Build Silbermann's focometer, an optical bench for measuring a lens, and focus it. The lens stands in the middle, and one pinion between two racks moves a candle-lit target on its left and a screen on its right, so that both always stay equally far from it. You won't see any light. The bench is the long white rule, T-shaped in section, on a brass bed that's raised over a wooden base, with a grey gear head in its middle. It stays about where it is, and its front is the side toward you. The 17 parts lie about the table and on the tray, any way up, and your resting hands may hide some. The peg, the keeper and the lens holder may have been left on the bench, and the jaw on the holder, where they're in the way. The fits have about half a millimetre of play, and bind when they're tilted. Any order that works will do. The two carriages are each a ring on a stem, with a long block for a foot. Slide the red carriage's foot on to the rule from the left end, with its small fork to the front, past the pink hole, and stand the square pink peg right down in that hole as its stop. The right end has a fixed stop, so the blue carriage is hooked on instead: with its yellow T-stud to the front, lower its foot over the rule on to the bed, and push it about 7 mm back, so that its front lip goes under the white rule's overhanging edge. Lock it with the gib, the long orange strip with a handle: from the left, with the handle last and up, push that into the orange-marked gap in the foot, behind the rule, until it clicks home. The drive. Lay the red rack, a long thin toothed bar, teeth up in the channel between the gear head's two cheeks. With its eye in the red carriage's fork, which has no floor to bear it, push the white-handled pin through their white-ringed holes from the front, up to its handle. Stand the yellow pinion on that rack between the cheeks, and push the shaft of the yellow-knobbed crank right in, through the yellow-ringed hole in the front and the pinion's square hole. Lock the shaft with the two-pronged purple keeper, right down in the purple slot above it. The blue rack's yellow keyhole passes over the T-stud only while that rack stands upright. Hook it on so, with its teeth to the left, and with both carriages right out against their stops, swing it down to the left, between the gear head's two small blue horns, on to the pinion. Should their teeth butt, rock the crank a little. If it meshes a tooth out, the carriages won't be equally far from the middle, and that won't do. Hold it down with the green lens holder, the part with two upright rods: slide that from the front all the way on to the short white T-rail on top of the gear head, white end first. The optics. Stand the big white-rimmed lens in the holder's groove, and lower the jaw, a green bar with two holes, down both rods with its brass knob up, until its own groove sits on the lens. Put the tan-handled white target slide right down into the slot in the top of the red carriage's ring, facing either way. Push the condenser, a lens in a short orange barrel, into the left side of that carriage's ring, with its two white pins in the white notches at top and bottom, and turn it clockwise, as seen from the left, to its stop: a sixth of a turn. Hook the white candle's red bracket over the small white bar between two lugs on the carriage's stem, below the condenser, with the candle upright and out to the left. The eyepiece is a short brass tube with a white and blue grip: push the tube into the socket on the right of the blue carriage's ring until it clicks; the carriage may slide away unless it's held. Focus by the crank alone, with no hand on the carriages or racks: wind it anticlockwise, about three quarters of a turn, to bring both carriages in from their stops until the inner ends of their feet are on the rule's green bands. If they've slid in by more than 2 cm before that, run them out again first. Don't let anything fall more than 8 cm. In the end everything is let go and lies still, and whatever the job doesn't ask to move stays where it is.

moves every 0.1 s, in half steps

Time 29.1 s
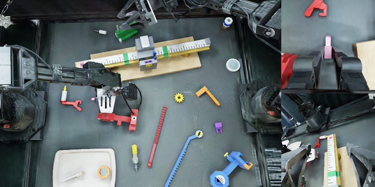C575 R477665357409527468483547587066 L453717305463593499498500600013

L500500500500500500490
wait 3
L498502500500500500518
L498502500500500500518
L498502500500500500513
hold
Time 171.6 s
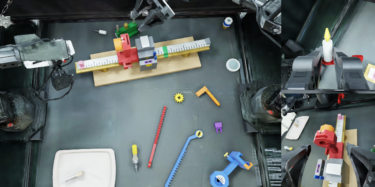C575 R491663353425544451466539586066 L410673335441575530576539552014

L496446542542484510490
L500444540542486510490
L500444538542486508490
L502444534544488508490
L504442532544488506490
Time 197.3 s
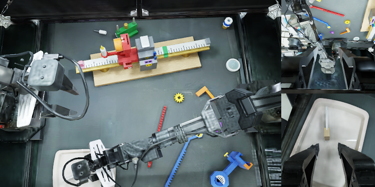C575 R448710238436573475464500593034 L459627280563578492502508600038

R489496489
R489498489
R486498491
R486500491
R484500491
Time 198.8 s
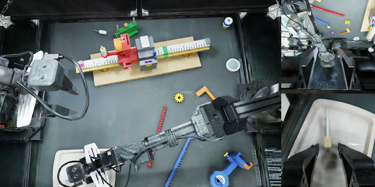C575 R443716235436572475463500593034 L459627280563578492502508600038

R494490494
R494488492
R494488492
R494486492
R496488496
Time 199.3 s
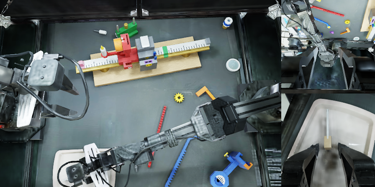C575 R443717235436572475463500593034 L459627280563578492502508600038

R496488496
R496490496
R496488496
R494488496
R496490496
R496490496
R498496496
R498496496
R498492496
R498494498
R498494498
R498494498
R498494498
hold
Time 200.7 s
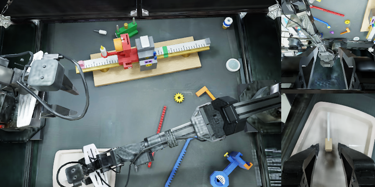C575 R442715235435572474463500593034 L459627280563578492502508600038

hold
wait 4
R500500500500500500466
R500500500500500500466
R500500500500500500481
R500498500500500500490
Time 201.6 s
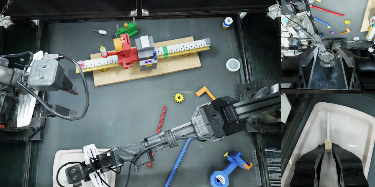C575 R442715235435572474463500593011 L459627280563578492502508600038

R500500500500500500490
R500500500500500500490
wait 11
R492460508498502504490
R483422513498502508490
R489414527506498506490
R496414536514494505490
R501424556524488503490
R504432570532486504490
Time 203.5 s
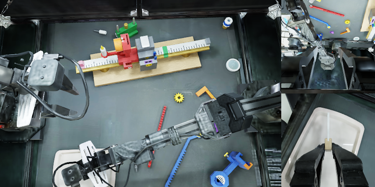C575 R443705239436574478457490590011 L459627280563578492502508600038

R508432585536484504490
R512436589540482502490
R516436589540480500490
R519436589540482498490
R523436591540482498490
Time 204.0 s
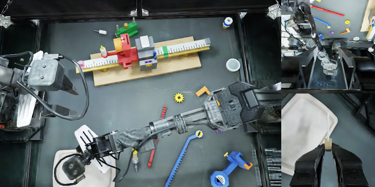C575 R446694255439579491444465575011 L459627280563578492502508600038

R525432593540482498490
R529434594540482496490
R531432598540484494490
R537434598540484492490
R539434600539484490490
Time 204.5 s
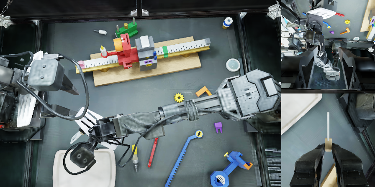C575 R452681273442581507432447551011 L459627280563578492502508600038

R545434602539484490490
R547432605539486488490
R543440596537488488490
R539452590535488486490
R530466572527492489490
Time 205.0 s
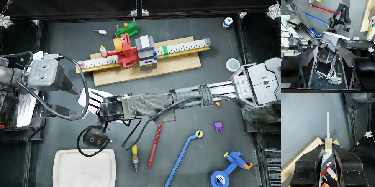C575 R460669291447582523422443526011 L459627280563578492502508600038

R526462575529492487490
R524456587533490486490
R525454595535490484490
R527452599533492484490
R520462573525494487490
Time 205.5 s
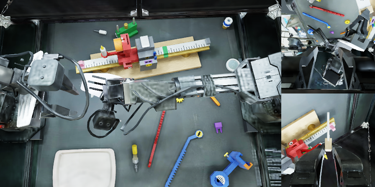C575 R465662307455581538414450505012 L459627280563578492502508600038

R524462571523494485490
R528462574527492481490
R525468565523496485490
R528462572523498485490
R534458576525496481490
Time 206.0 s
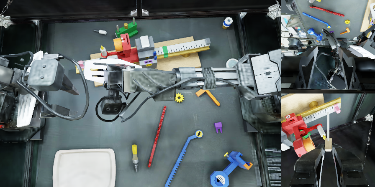C575 R469657319463579550408462491012 L459627280563578492502508600038

R531464568521496483490
R534458570519498481490
R540456574521496477490
R537464566519498479490
R539464566519500479490
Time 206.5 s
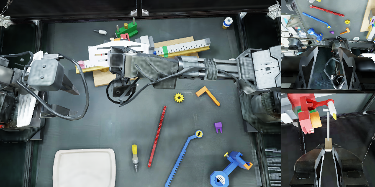C575 R476650331473575560404479482012 L459627280563578492502508600038

R541464564519500479490
R541468558517500479490
R530474544511500487490
R528482537509502486490
R528488535509500486490
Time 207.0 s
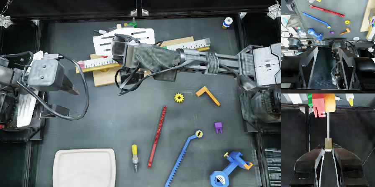C575 R481646339481573566402493479012 L459627280563578492502508600038

R528492535509502486490
R526496531507502488490
R523506527507502490490
R519512521504502492490
R515514517504502494490
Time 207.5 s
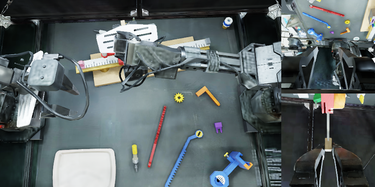C575 R483647342484571569402499479012 L459627280563578492502508600038

R515512517502502494490
R513508515
R511508515
R511506515
R511500515502502498490
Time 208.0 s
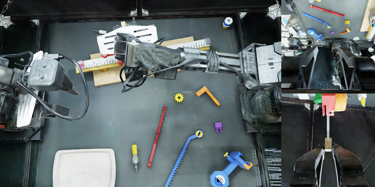C575 R484648342485571569402500478012 L459627280563578492502508600038

R511500515
R511500515
R513500515
R511500513
R511500513
R511500513
R511500513
R511500513
R515502519500504498490
R519504523500506498490
R523506527500508498490
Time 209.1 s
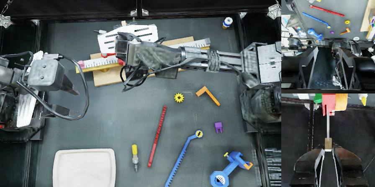C575 R484648343485571569402499479012 L459627280563578492502508600038

R521508523500508498490
R515504517
R513502515
R511502513
R513500513
R511502513
R513500513
R513500513
R511502513
R511502513
R511502513
R513508513502504496490
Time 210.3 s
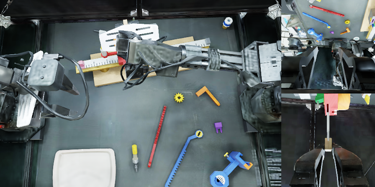C575 R485649345486571569402499481012 L459627280563578492502508600038

R515514515504504494490
R513510513504504496490
R510512508
R508512506
R506512504
